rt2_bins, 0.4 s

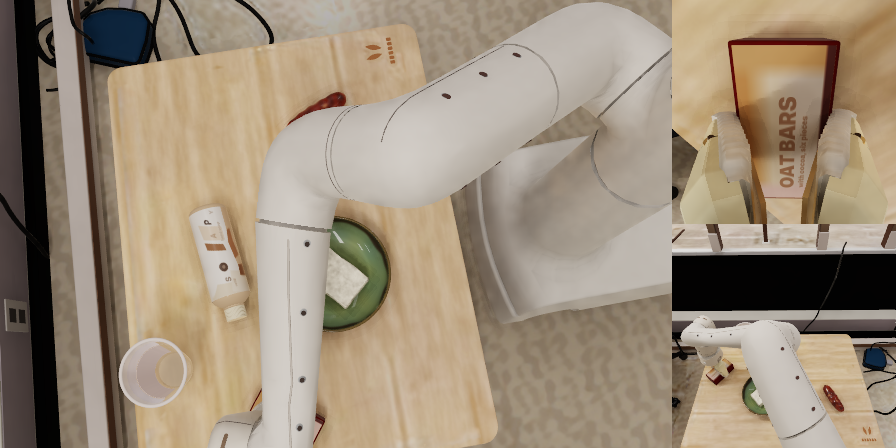R 602 295 34, 0 1 -100, -61 -79 0, 67. Camera 503 197 1048, -4 -21 -98, -98 18 0

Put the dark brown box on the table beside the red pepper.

0 129 127 155 128 128 128 177
